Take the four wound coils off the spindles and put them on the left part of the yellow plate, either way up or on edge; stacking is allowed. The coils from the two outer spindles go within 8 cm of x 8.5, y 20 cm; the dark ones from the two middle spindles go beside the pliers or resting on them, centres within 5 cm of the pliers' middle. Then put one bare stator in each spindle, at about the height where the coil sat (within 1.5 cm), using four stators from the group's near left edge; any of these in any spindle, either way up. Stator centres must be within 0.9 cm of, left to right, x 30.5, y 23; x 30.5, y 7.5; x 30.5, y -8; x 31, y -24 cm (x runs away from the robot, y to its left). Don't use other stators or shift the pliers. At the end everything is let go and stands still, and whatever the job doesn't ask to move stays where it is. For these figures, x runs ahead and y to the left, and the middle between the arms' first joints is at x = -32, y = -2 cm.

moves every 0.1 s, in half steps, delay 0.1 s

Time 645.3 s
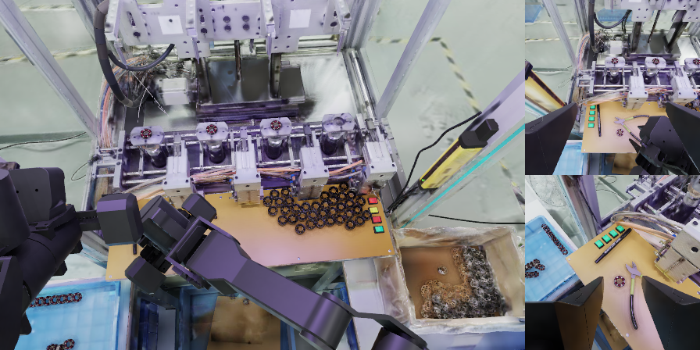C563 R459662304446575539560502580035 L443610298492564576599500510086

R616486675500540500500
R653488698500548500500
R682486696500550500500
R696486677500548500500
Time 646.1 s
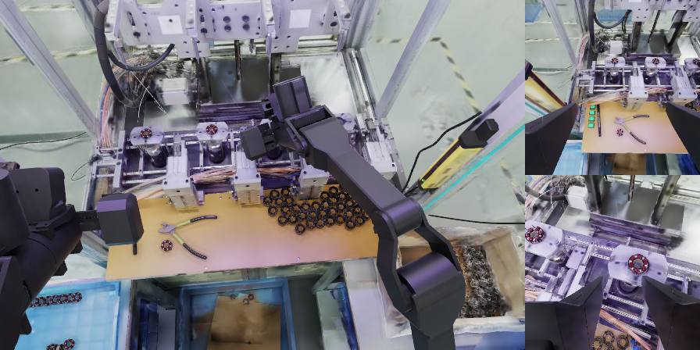C563 R516658361474575561592502538035 L443610298492564576599500510086

R503500503
hold
hold
hold
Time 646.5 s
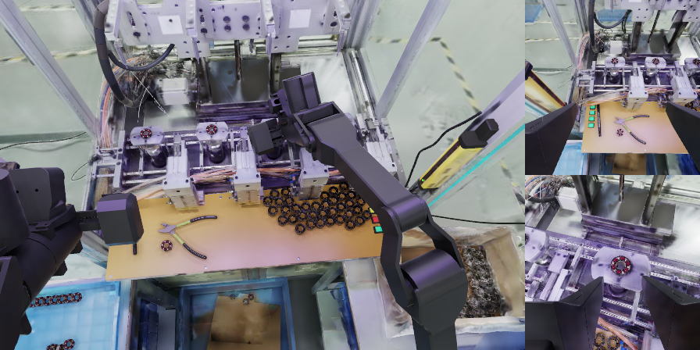C563 R516658361474575561593501538035 L443610298492564576599500510086

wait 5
R495504509
R491510518
R489514524
R492512523
R491514518
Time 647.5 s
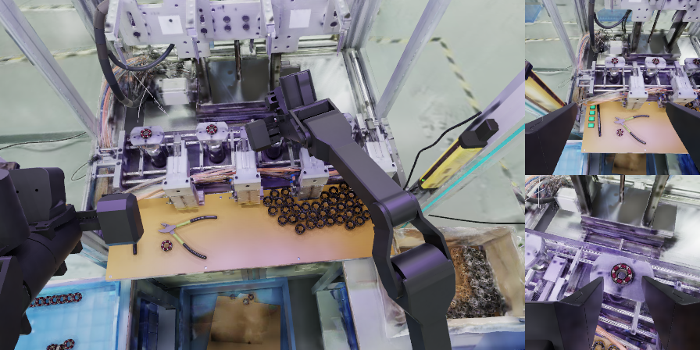C563 R514661365474575561593501538035 L443610298492564576599500510086

R493518519
R496514515
R497512510
R496516505
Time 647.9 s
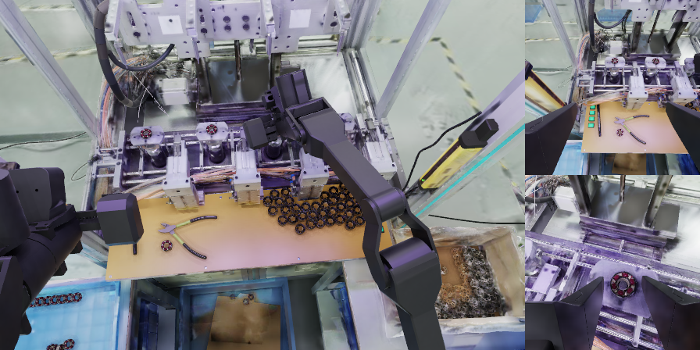C563 R513663368474575560593501538035 L443610298492564576599500510086

R497514503
R499510502
R501504502502500501494
R500504500502500501494
